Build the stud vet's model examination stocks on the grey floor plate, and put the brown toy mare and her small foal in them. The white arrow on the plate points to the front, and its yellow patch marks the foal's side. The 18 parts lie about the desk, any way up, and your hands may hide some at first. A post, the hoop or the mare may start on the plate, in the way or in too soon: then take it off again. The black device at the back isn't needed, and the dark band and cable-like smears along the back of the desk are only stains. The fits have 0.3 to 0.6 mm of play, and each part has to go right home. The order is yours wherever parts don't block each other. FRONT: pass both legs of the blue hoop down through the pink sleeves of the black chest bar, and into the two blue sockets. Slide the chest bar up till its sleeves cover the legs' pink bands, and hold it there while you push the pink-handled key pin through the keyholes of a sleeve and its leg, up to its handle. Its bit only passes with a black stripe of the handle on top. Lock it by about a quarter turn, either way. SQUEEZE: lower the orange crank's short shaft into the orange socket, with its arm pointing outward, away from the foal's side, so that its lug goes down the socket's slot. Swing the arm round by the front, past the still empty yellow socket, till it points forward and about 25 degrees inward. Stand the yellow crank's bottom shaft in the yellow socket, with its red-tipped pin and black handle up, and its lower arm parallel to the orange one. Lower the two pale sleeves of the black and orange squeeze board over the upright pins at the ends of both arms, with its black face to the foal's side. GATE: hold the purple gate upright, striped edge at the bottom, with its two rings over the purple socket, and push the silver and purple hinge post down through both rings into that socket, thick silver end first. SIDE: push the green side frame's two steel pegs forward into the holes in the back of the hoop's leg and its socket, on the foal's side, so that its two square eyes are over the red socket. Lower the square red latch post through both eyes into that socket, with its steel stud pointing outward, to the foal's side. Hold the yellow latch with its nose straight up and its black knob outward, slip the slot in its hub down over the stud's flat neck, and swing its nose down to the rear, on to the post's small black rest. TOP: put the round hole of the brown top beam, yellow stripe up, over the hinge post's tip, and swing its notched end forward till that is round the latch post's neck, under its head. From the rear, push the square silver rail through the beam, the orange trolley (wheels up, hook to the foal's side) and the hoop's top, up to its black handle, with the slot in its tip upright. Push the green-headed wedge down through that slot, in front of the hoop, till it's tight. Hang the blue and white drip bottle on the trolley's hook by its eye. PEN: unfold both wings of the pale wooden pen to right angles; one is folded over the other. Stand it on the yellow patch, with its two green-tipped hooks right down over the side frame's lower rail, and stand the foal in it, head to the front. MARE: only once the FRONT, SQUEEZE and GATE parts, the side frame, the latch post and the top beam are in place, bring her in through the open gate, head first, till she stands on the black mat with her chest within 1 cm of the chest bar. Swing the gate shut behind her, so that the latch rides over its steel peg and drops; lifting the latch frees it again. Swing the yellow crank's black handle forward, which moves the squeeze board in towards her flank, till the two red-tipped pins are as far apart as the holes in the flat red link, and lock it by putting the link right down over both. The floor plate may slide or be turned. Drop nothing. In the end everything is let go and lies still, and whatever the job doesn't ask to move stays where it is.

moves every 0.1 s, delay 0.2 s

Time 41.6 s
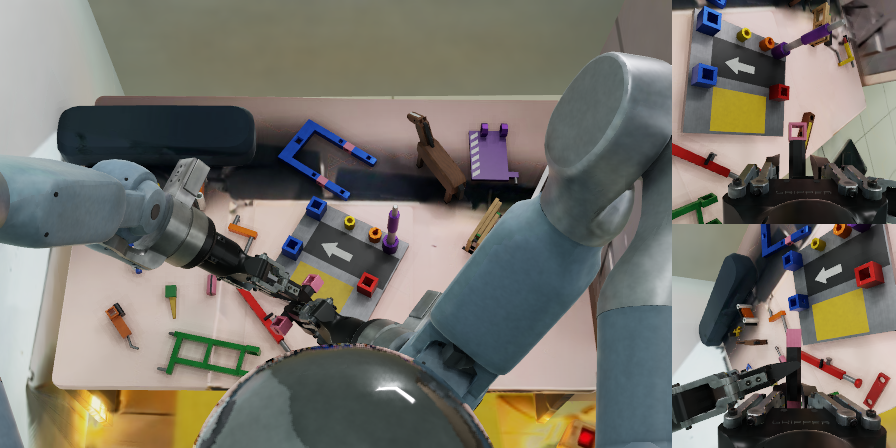C564 R484772349443567548551574457016e564645342 L490774352566574487567434467034e416640322

L502500501500499500465
L502499500500500499477
L500500501500500500483
L500500501500500500483
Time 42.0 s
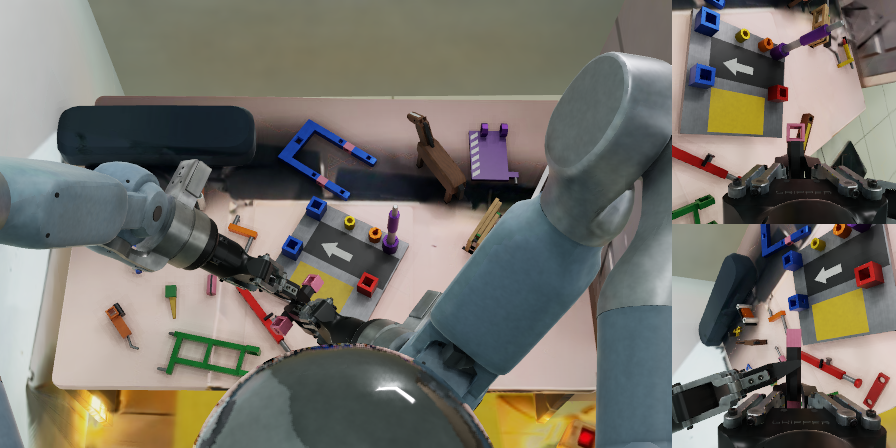C564 R484772349443567548551574457016e564645342 L491773352567574488567434467017e416640323

L500500501500500500483
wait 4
R500500500500500500514
R500500500500500500512
R500500500500500500510
hold
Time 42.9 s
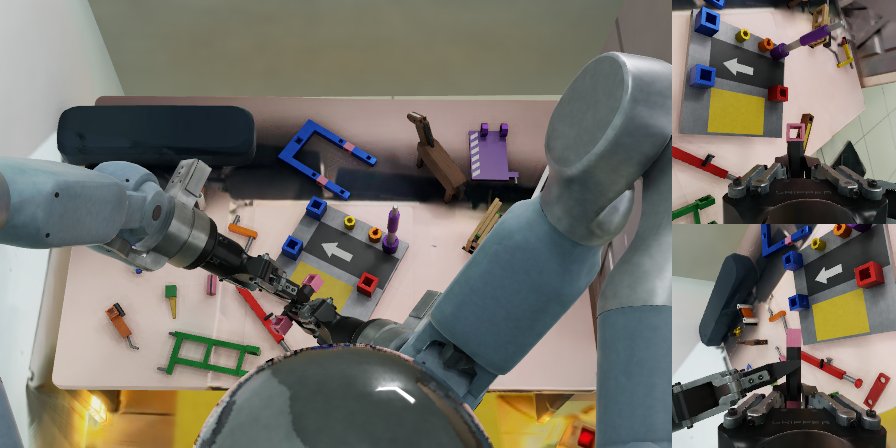C564 R484772349443567548551574457024e564645342 L491773353567574488567434467017e416640323

hold
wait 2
R508491492498497502500
R516481485497495504500
R530484495500503500500
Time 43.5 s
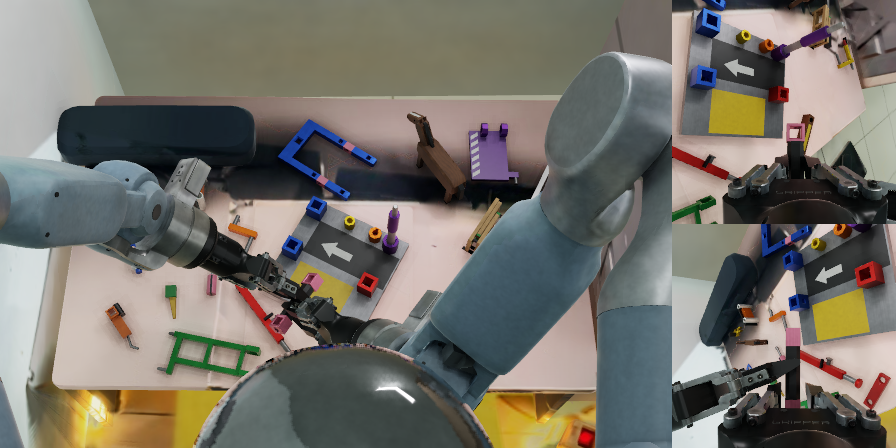C564 R486770347440566545551575457026e567643341 L491773353567574488567434467017e416640323

R534490505503510498500
R520496503502507499500
R521499505502508498500 L500505512504500505490
R529498512504513497500e505507500 L501510524508500510490
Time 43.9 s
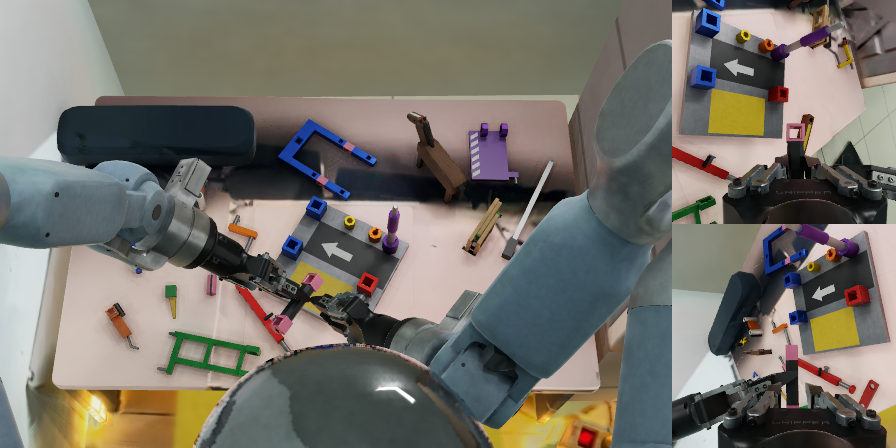C564 R495765348444565551548576455026e573639340 L491773352567574488567434467017e417640323

R522499508503510498500e496504502 L503506522507500507490e505499502
R522499506503509497500 L503505523508500507490e502502501
R530498511505513497500 L500510527509499509490
R522499508503511498500e494506503 L504506521507500506490
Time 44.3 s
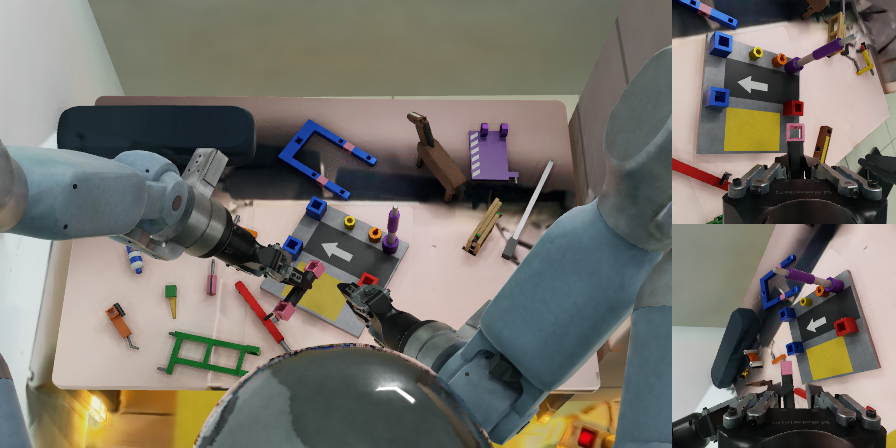C564 R506764354456564564543577453026e574641340 L490778361556583496575447462017e420639324

R522500507499511499500e484490503 L503506521506500507490
R526496512498512499500 L500509526508499510490e506506503
R525497511498510499500 L503507523507500507490e500509502
R525497511494511500500e492471496 L504508524507499507490
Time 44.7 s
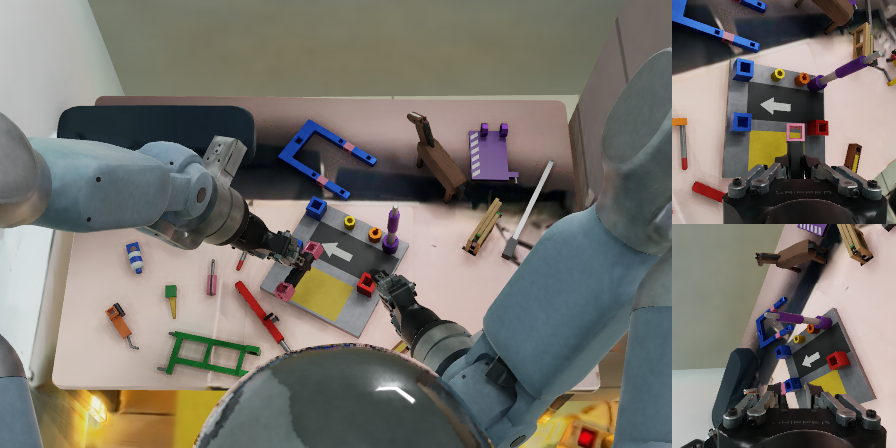C564 R517763359470564571536576446026e574639339 L490782371545589506582462457017e424640326

R530497513490513501500e490458492 L500511531510499511490
R518493512494507500500 L504506520507500507490e504510503
R519495511494508500500 L502506518506499506490e498514502
R522498510493510501500 L500508522507498507490
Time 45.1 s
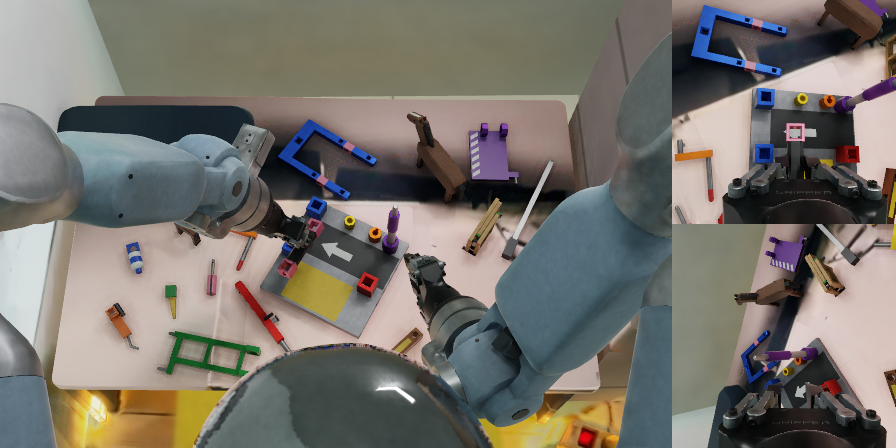C564 R526762363480571568527571434026e575629337 L491785380534593515585477453017e429643327

R521495514494509501500e503477490 L505506521507500507490
R513498508496505500500e496484495 L503503513503500503490e499513501
R511497508498504499500 L500503512503500503490e492515500
R512500504496505500500 L498504513504499503490
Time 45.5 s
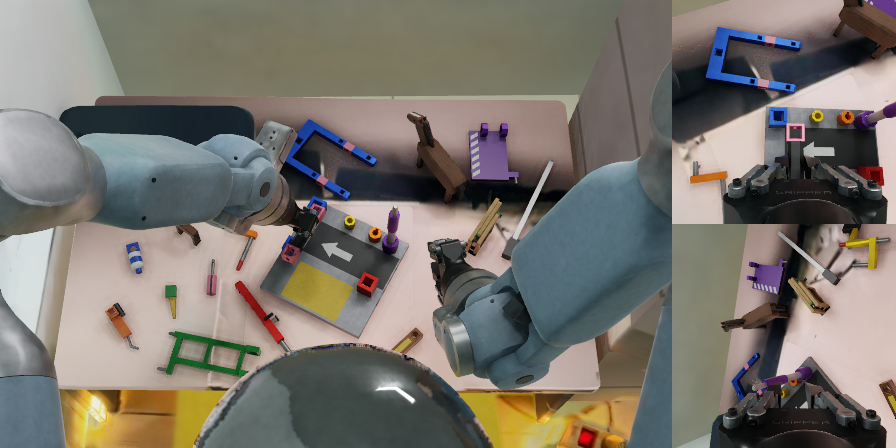C564 R533761367487576563518564426026e577621333 L492788386525594522587488452017e430648328

R512498506497504501500 L503504510503499503490
R510498506498504500500 L501503509502499503490
R509500505498503500500 L501502508502500502490e496512500
R506499504498502500500 L499502508502500502490e492514499
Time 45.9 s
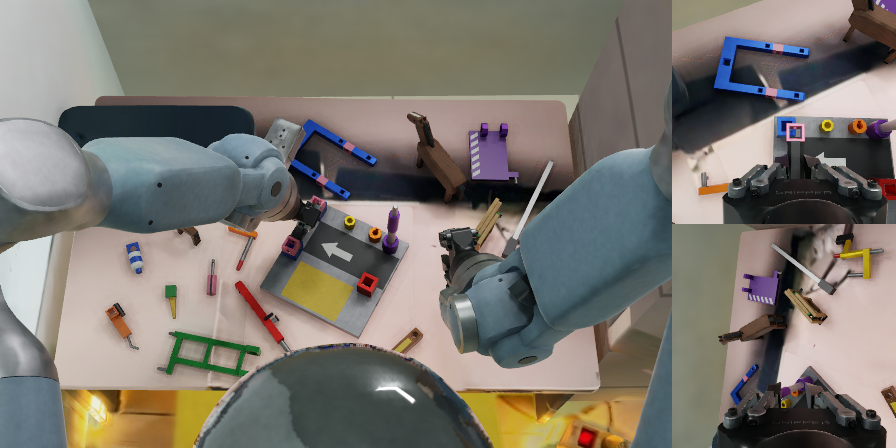C564 R538761369491580560513560421027e578618331 L491789391520594527588495453017e430652328

R507499504498503500500 L499502506502499502490
R507499504498503500500 L500501507502499502490
R507499504498503500500 L501502507502500502490
R505500503 L500501505e497508499
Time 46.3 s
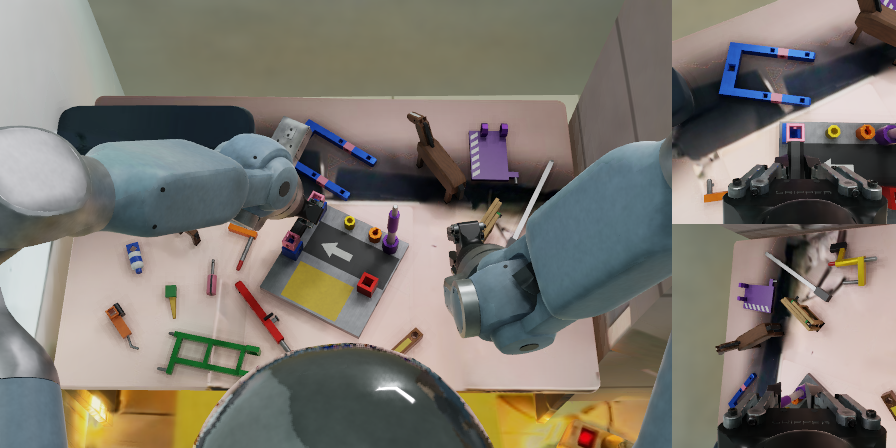C564 R539761370493581558511558419027e579616330 L491790393517594529588498453018e429655328

R503500502 L499500503e495507499
hold
hold
L498500501
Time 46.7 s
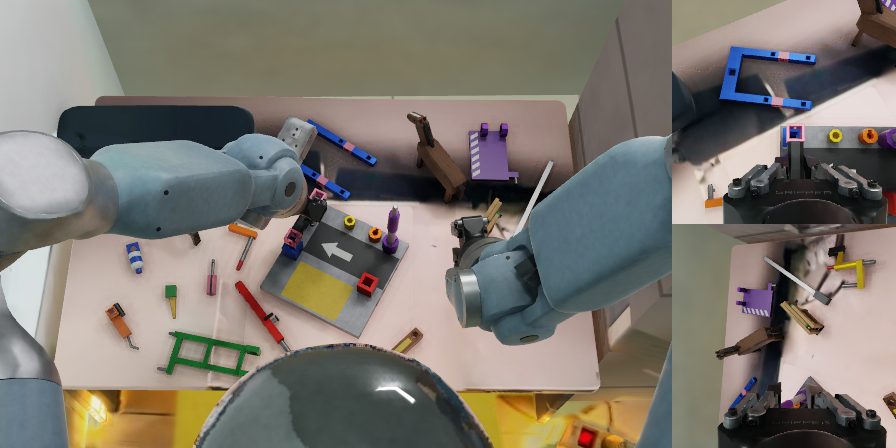C564 R540760370493582557510558419027e580615330 L491791394516594530588500453018e429657328

L498500501
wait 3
L499503501
L499506500501500500490
L499507499502500500490
L499506498e492511498
L499504497e492509498
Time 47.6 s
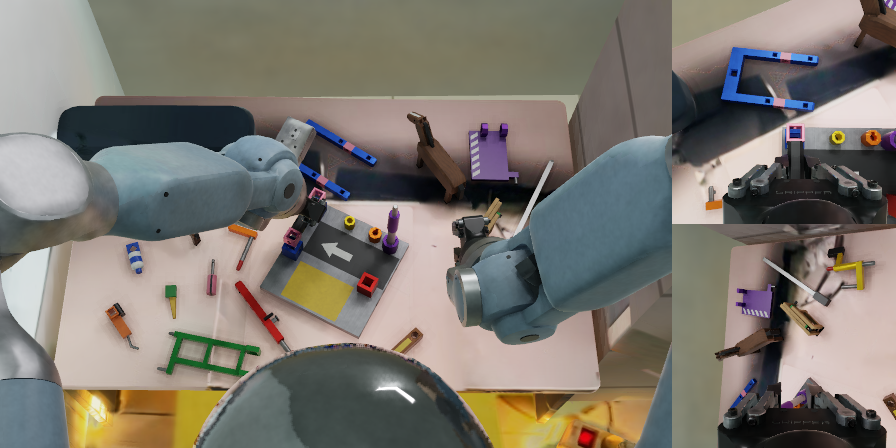C564 R541761370494582557509557419027e580615330 L491792395516593532588501453018e429658328

L501502498
hold
hold
hold
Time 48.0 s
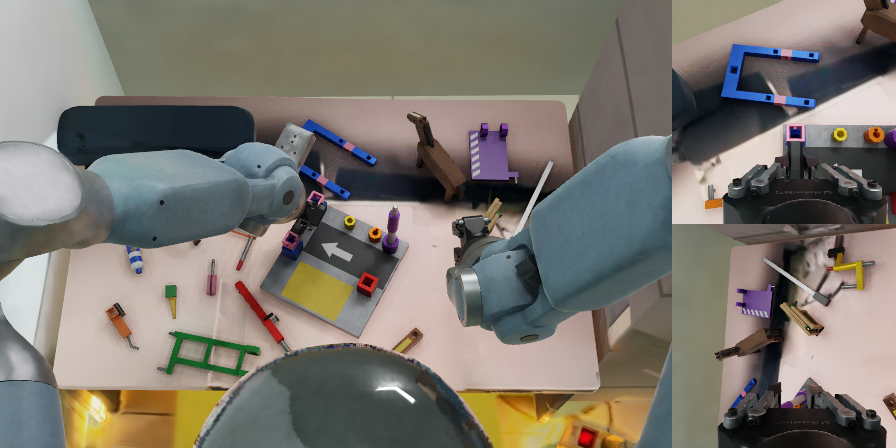C564 R541761370494582557509557419027e580615330 L490793394516593532588501453018e427661328

L501500500
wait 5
L501502500
L501504500
L500504500
Le497504499
Le496503499
hold
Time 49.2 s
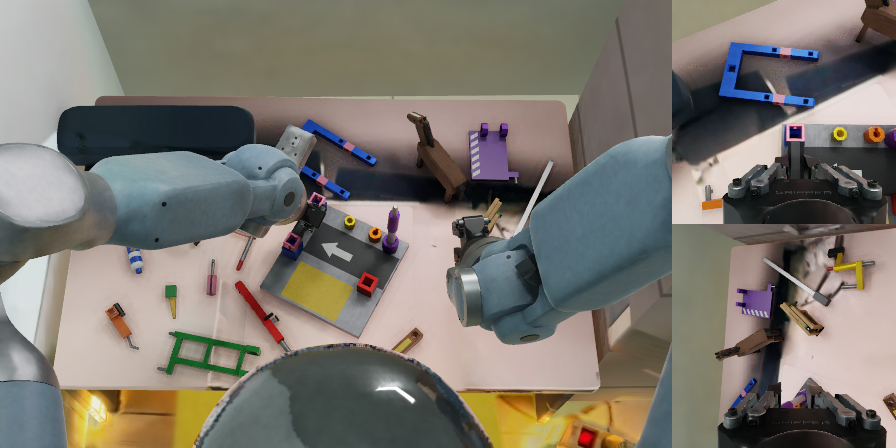C564 R541761370494582557509557419027e580615330 L491794394516594532588501453018e427662328

hold
hold
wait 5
R491507509498502503540 L499500500500500500514
R481515519496503507540 L500500499500500500512
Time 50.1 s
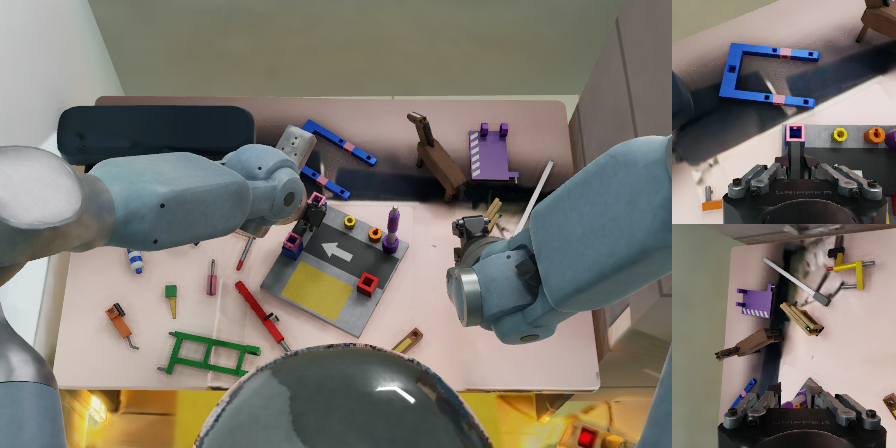C564 R540761371494582556508557418032e580617330 L491794394516593532588501453018e427662328

R475516526497503509540 L500500499500500500510
R486509517498502505540
R485509517498503505529 L500491496e490498498
R478512521496504507516 L498481493e484491496
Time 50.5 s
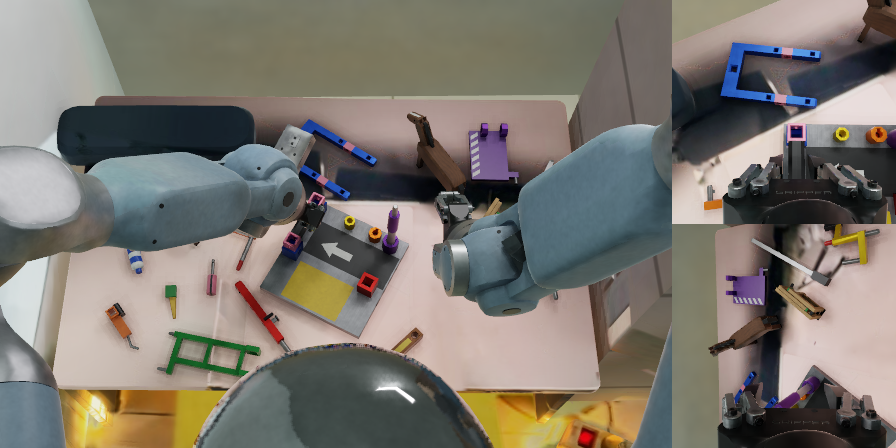C564 R534766377489584553501553415080e579621332 L490794394516593532588501453028e425662327

R474514526496504508500 L499476492
R484507519498502505500 L502483495
R483505518498502505500 L502489497504503499500
R477506522496503508500e491510506 L500489497507505500500
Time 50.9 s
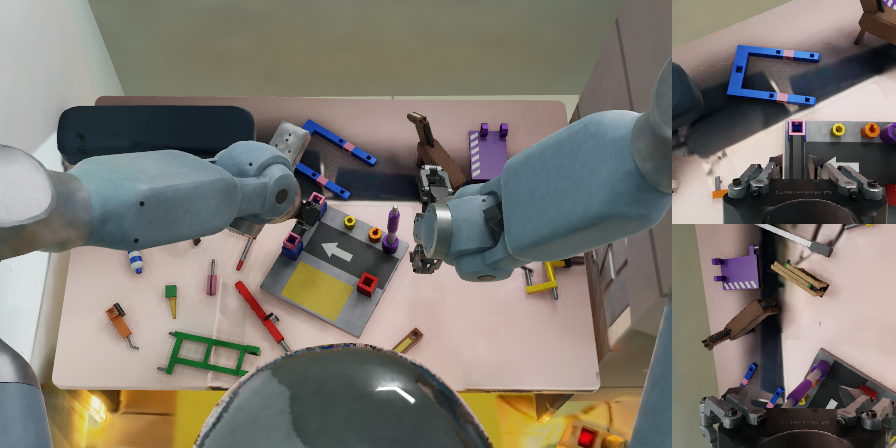C564 R526771385483586548491547412096e578626335 L489787392516593533588502453028e421658326

R472506528496504509500 L498488494507506501500
R485503520498503505500 L501493495504504500500
R484501519498503506500 L501496497506505500500
R479502523496505509500 L500495500510507501500
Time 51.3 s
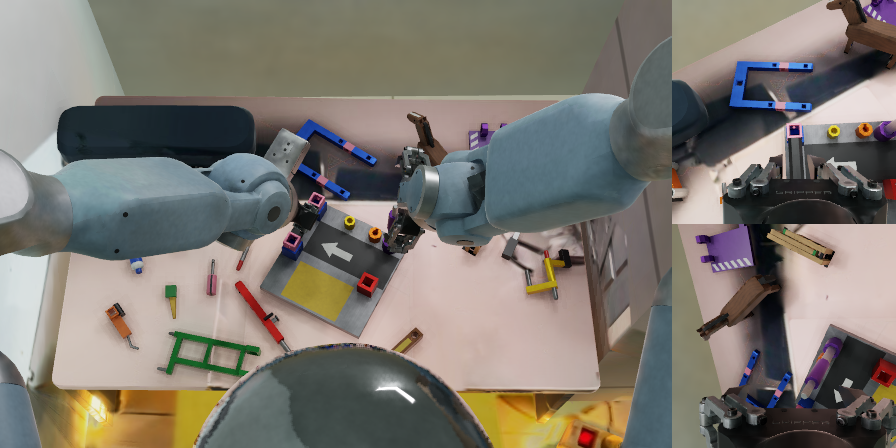C564 R519772393478587545483541411096e576629337 L489784391518590539585506448028e418656325

R478501528496505510500 L499496496510507501500
R481501530496507512500 L501495496512509501500e489503496
R482501533495509514500 L500494496514511502500e488504495
R490500523497506508500 L500499494507506501500
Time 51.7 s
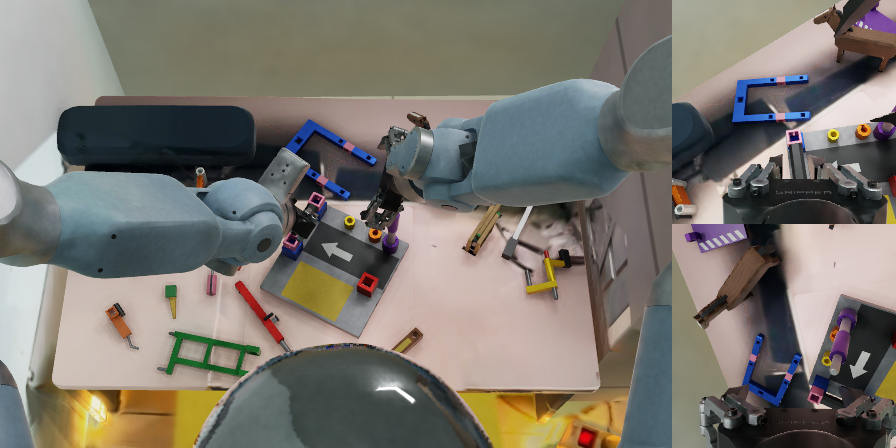C564 R510773401469586540470531410096e576635338 L489781393521583552579518441028e415655324

R492507523498505508500 L501499494507506501500
R487516524496507512500 L501493499512509501500
R493515519497506509500 L499498495508507501500
R494518517498505507500 L499499496507505501500
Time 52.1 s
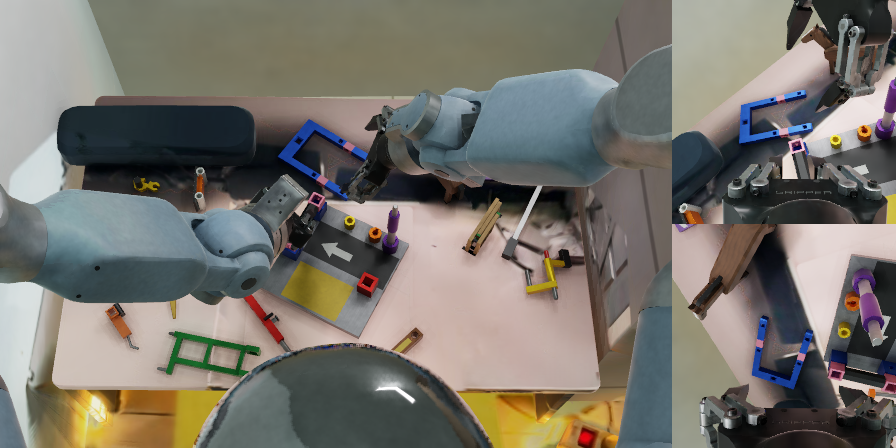C564 R505776411459583538458519411096e576644340 L490778392526574562571529436028e413656323

R490524518497505509500 L501495498510507501500
R491531519496506509500 L499498495510508501500
R492531520497506508500 L498499496509507501500
R491531520497505508500 L498498497509507501500
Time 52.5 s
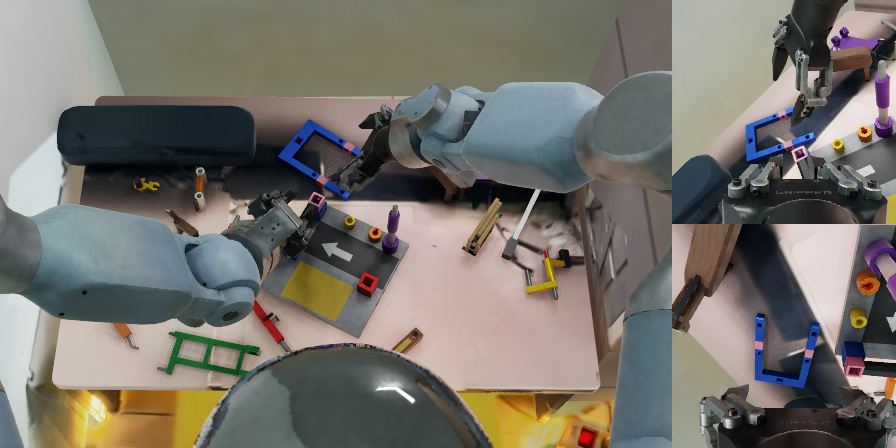C564 R502787418452580537448508415096e573660341 L490776392532564570563541434028e412657322

R492532519497505508500 L500497497510507501500
R497519513499504505500 L498500497505504501500
R500506506 L499500496507506501500
R498499502 L501493498513510501500
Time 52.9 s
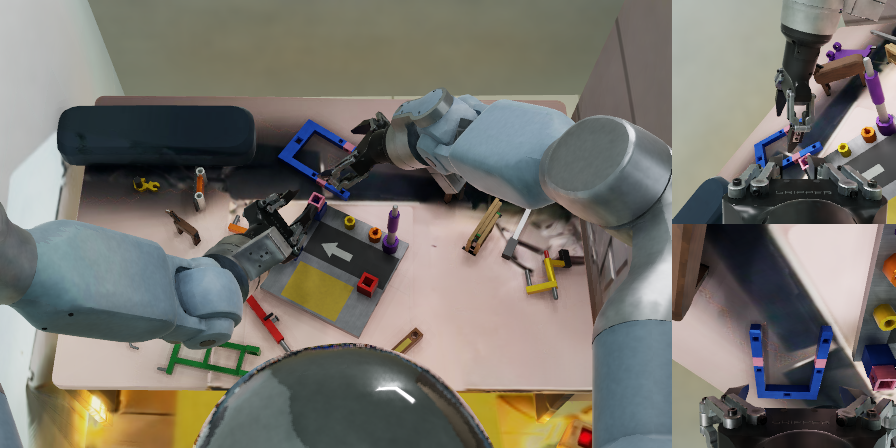C564 R500797423447577536443500418096e569672340 L489775391536557574557549434028e411658322

R497500500 L498497497515511502500
R497500500 L498496498515511502500
R498500499 L498497498515511502500
R497501499 L498495499515511502500
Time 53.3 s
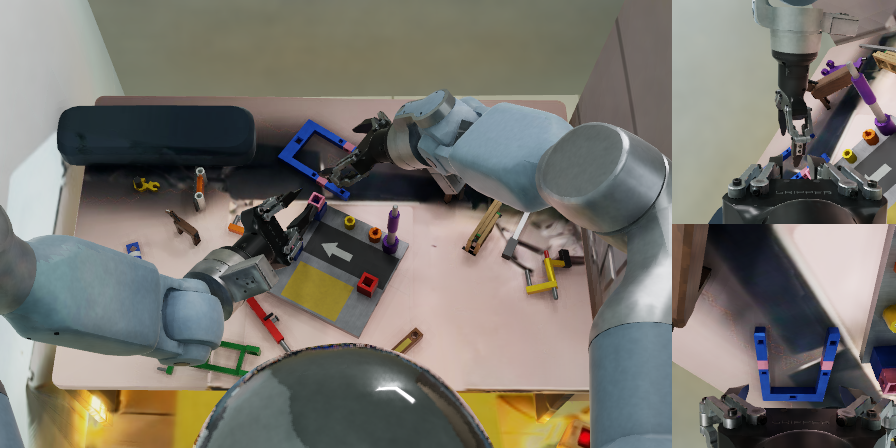C564 R500796424447576537443500418096e568674340 L490771391547541578546564438028e412661322

R497501499 L498496499514512502500
R497500499 L498494500514513502500e497510498
R497500498 L497493500513513502500e496508497
R497500498e504504498 L496492501513513502500
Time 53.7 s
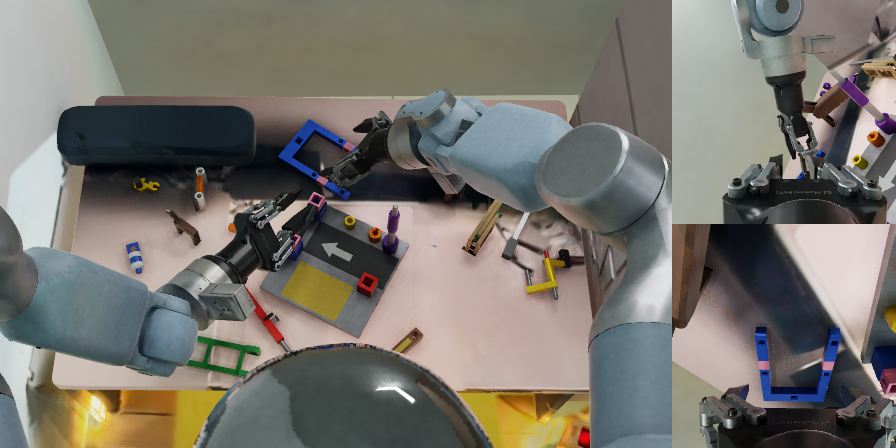C564 R500796424447576537443500418096e569674340 L492768390561526575533578446028e412664322

R497500499e505504498 L497491501513514502500
L497492501512514502500
L498492501512515502500
L498491501513515502500
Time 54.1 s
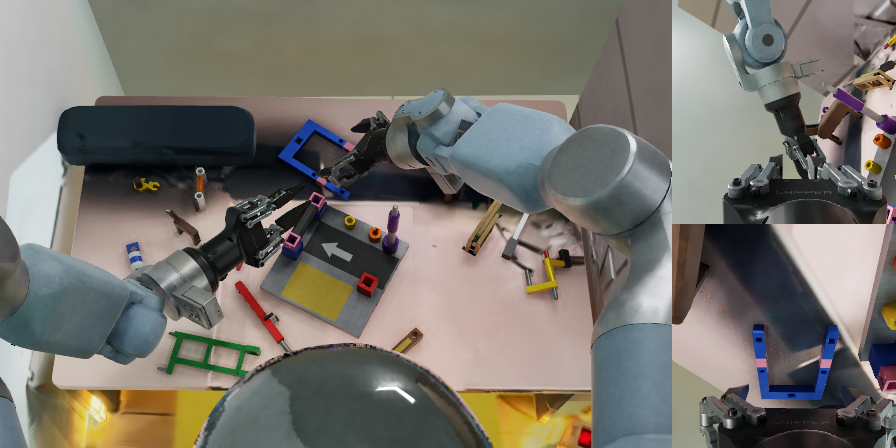C564 R499796424447576537443500418096e569675340 L491763389577513562519588457028e412667321

L498491502513515502500
L499491502513515502500
L499492503512513502500e498511497
L498494502510510502500e495511495
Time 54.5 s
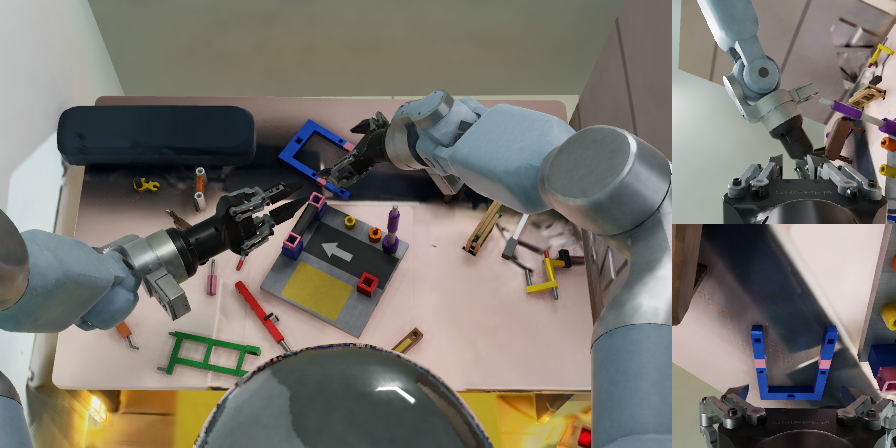C564 R499796424447576537443500418096e569675340 L492759388588506547510595469028e413670321

L497493504508508501500
L500492503507508500500
L501493502507509501500
Re505504498 L500495501507509501500e498512496
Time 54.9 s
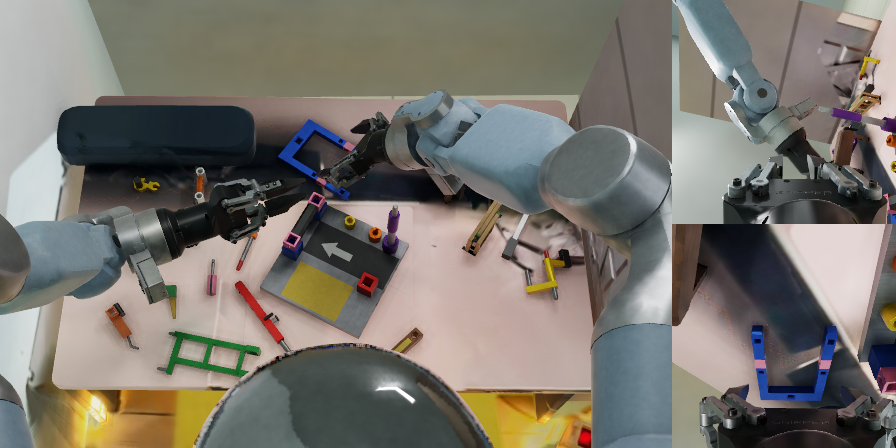C564 R499796424447576537443500418096e570675339 L491755388594503533504598481028e413674320

Re505504498 L499496502506506501500e495511495
L498496505503501500500
L500498502
hold
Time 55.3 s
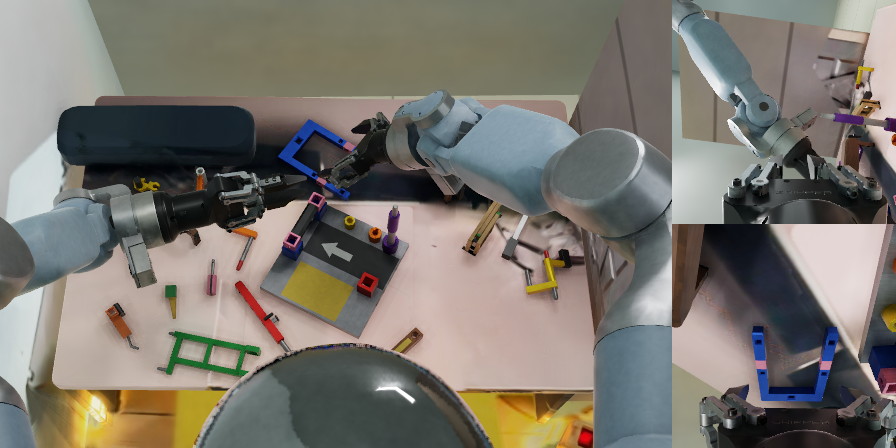C564 R499797424447576537443500418096e571676339 L491754388596502526501599487028e413677320

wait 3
R496507503
R492513506
R491513504
R494509505
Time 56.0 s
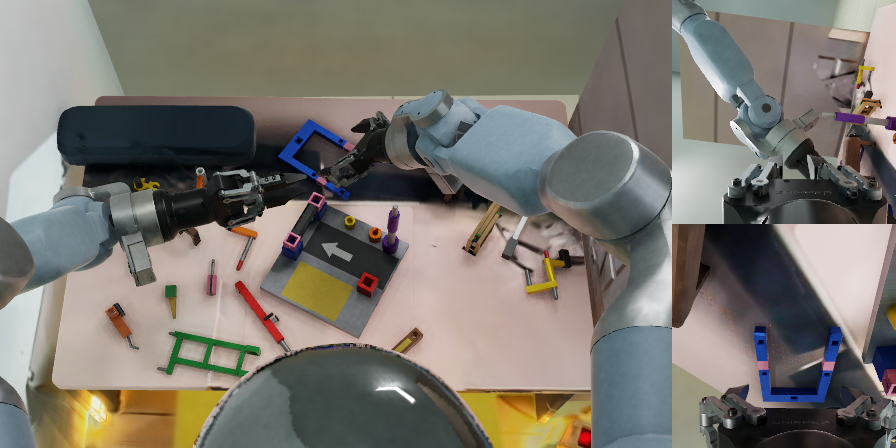C564 R498799425447576537443500418096e568678339 L491754388597502526501599487028e413677320

R495507505
R494506504
R495506503
R497503502
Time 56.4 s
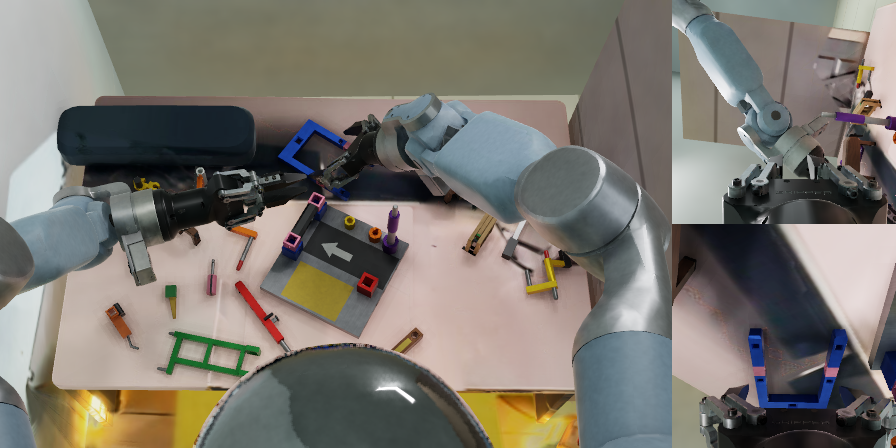C564 R495803427447577537443500418096e564683338 L491754388597502526501599487028e413677320

R497503501
R495503502
R494504501
R496503501
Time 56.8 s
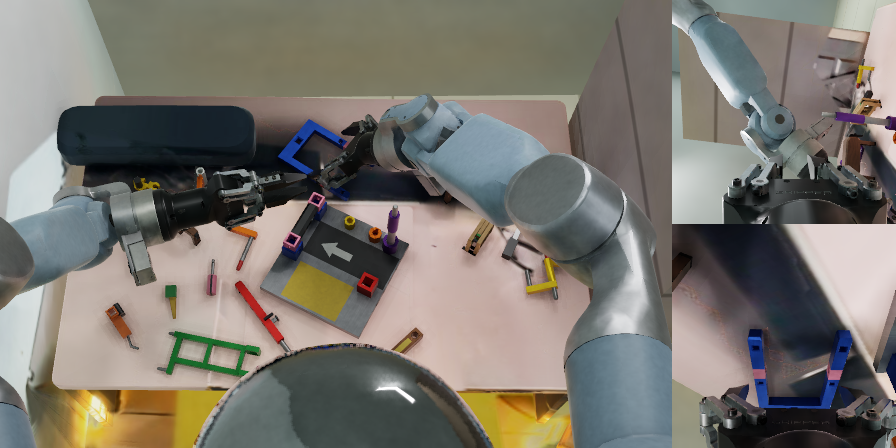C564 R495804428447577537443500418096e561686337 L491754388597502526501599487028e413677320

R497503501
R497501501500500500460
R497500500500500500460e502504498
R498499500500500500460e503503498
